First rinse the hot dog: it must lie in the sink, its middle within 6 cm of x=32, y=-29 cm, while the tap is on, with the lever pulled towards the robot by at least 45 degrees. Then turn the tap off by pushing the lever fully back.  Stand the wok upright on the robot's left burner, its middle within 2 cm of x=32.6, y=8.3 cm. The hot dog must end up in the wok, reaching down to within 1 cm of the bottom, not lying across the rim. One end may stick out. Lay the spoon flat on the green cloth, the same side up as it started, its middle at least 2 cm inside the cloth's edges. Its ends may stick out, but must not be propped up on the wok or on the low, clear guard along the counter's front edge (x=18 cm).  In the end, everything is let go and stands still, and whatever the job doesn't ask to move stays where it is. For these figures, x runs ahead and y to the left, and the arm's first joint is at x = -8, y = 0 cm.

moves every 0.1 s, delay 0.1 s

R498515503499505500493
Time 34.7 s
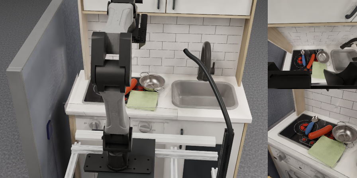C535 R488661541509569572599500488073

R497529505497509501493
R496538506496511501500
R496549505494514501496
R498553507494516501493
R499550508495516501500
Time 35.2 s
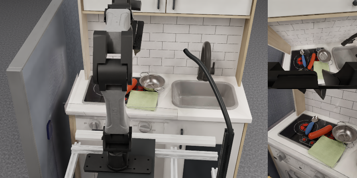C535 R486671543515571569598501478055

R500549508495516501496
R500546509496516500493
R499544508496515500500
R499535504497512500500
R500531502497511500492
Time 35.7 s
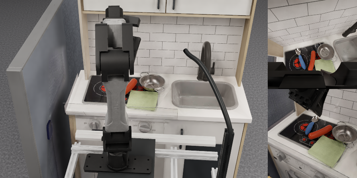C535 R484686546524575562593501463054

R501527501498510500492
R500528501497509500500
R500530498496507500500
R500528497495506500500
R500525496496505499500
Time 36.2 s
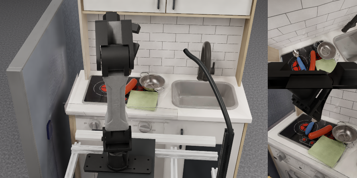C535 R484691548529575560589501455045

R499523496496505499500
R499523496496505499500
R499524496495505499500
R500523495495504499500
R500520494496503499500
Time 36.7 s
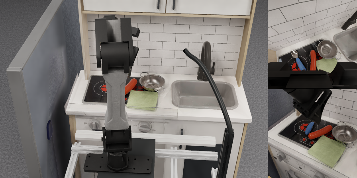C535 R484695549532576557587501450045

R501516493497502499500
R501514493497501499500
R501514493496501499500
R500513493496501499500
R501513493496501499500
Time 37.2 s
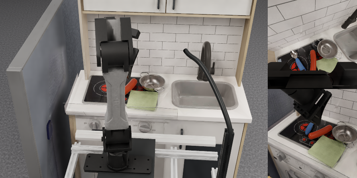C535 R484696549532575557586501449045

R500513493496500499500
R500511494496500499500
R500506497
hold
hold
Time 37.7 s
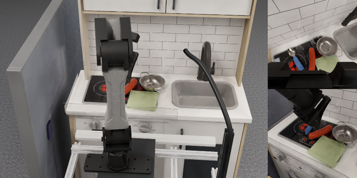C535 R484700547533577554586499449045

hold
R506509509
R510518517
R511521521
R512517522
R509509523504498501500
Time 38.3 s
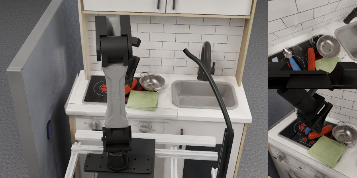C535 R487708549535579550585495448045

R507505524506498502500
R505503523505497502500
R504502521505497502500
R503499518504497502500
R502498517504497502500
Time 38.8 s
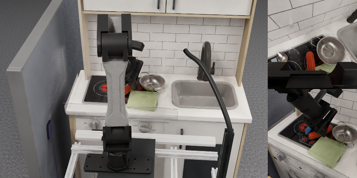C535 R489713553535579551585496448045

R502498516504498501500
R501500515504498501500
R502501515504498501500
R502498513504498501500
R502498510503498501500
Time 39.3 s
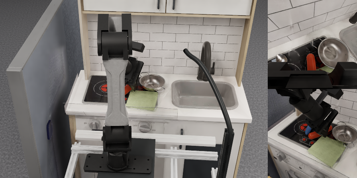C535 R489714556534577553586497448045

R501498508
R501499507
R501499506
R501499506
R501499505
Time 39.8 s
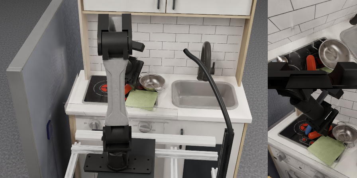C535 R490714557534577554586498449045

R500499504
R500499503
R499499502
hold
hold
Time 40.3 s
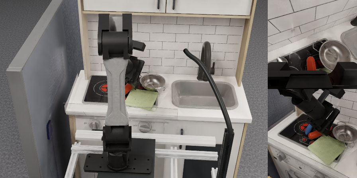C535 R490714558533577555586499450045

hold
hold
R500499500500500500482
R500499500500500500482
R500499499499500500493
R500500499499501500505
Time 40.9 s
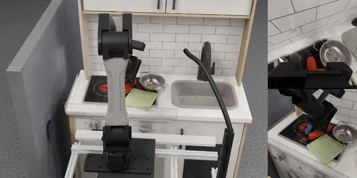C535 R490714558532577555587499450028

hold
R501501498
R501501497
R501501498499500500488
R501500499500500500488
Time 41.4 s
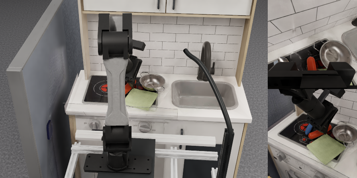C535 R490714558532577555587499450020

hold
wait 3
R500500500500500500489
hold
R500483497
R501466494
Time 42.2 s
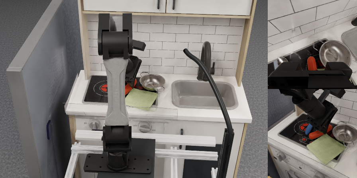C535 R490714558532577554587499450018

R511453480501497501490
R521444470504493501490
R529456464505490501490
R529480459502487501490
R524502458497484501490
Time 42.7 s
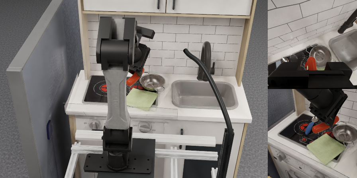C535 R500695549531573561588503452018

R513510468496484501490
R514505474499483501490
R517498477502483501490
R524496475504482502490
R519496481504485501490
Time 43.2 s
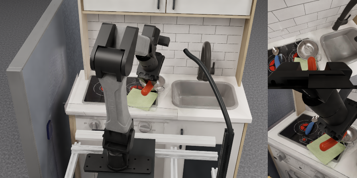C535 R512698536521576561593504463018

R518499483503488501490
R519502484502492501490
R524504482502495501490
R521504484501497501490
R522506488501498501490
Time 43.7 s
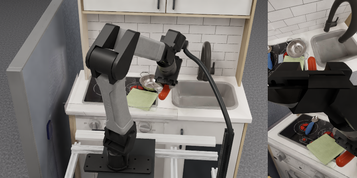C535 R525697529520573565593506465018

R525508491501498502490
R532508492502499502490
R530502496503499501490
R532497503504499499490
R535495508505498499490
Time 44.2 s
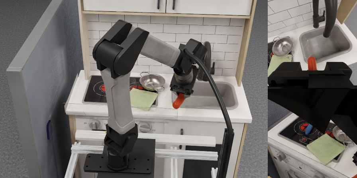C535 R537702523519575563591510461018

R541497508505500499490
R533498505504500499490
R532499509503500498490
R533498516502500498490
R540499520501501498490
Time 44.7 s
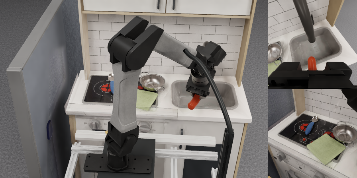C535 R549703524520574564590512458018

R541500521501503498490
R540502521500504499490
R537504521499504500490
R536506523497503501490
R534508524496502501490
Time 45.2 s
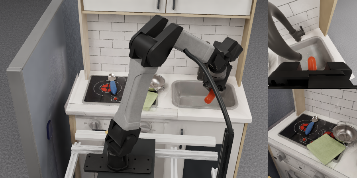C535 R568704534523573564589511456018

R529508522495500502490
R523514523495499502490
R519519524494497503490
R514520521494497503490
R499530519495497502490
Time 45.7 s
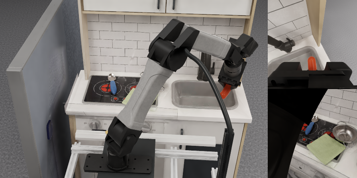C535 R582707544522575563589511456018

R486537515496497502490
R484531510497497501490
R485534510
R487533509
R489531508
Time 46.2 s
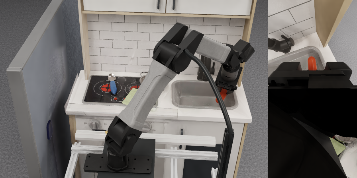C535 R577717547517577561590512459018

R491526508500500498490
R493522508
R495519508
R496518507
R495518506
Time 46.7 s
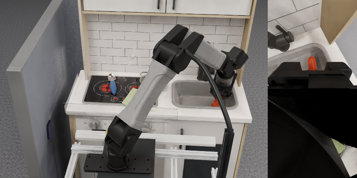C535 R575724549518577561591512459018

R493519505
R492519504
R492518504500500499490
R493517504
R495514503
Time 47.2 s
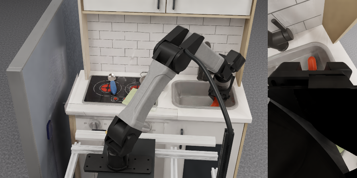C535 R574727549518576562591511459018

R496511503
R496509503
R495509503
R495509502
R495509501
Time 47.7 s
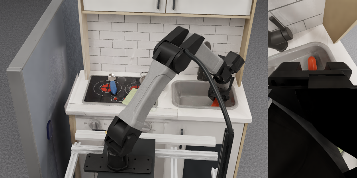C535 R573728550519576562591511459018

R496507500
R499503500
hold
R502498500
R501498500
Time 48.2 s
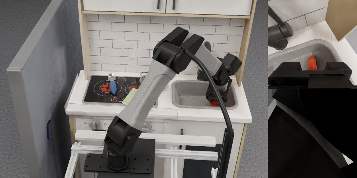C535 R572731550518577561591511459018

hold
hold
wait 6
R500498500500500500514
R500498500500500500513
R500498500500500500523
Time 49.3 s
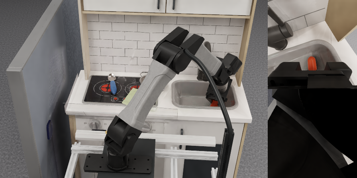C535 R572730550519577561591511459033

R500498500500500500509
R507482502503499502508
R514466503505499503500
R519451507508498505500
R524441509511498505500
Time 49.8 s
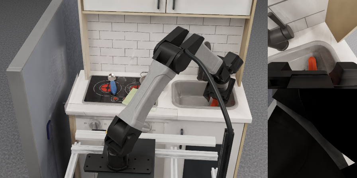C535 R573727551517576562591513460044

R519447507514494503492
R509458506515490503492
R498471506516485501487
R495473510519482497491
R496471514522480492483
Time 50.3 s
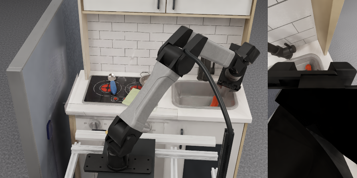C535 R581713553510564576593521470019

R496471515523480490494
R492464517522478490489
R489455521521476489500
R482448525520474490489
R478443529518472490500
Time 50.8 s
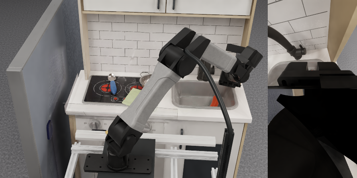C535 R577708558495547588598519496000

R482450526514479492500
R483465521509485495500
R483485514504491500500
R486492510502494502500
R491490510502496501500
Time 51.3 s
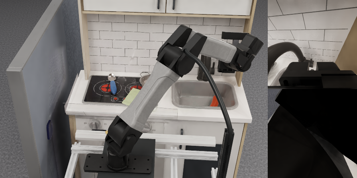C535 R574697565484538591598512513000

R494489511502497500500
R495490509502497500500
R496491508502497500500
R497494505
R498494504
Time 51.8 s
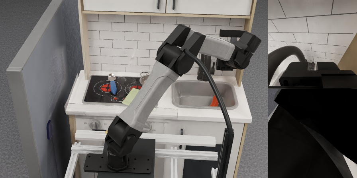C535 R573695566483537591598510514000

R497495504
R497495504
R497496503
R497499502
R497502501
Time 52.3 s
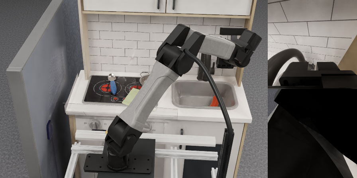C535 R573693567482536592598510515000

R498504500
R499504500
R500503500
hold
hold
